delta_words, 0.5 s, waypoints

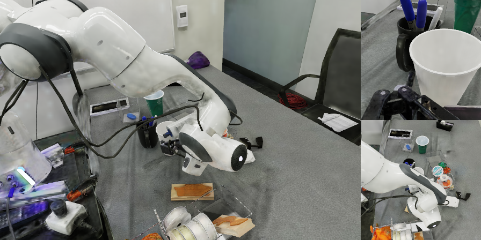R -69 539 675, -55 37 75, 80 -1 60, 88. Camera 615, -4 56 83, 100 7 0

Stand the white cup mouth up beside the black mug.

R right 20 up 70 near 31 tipnear 1 open 1
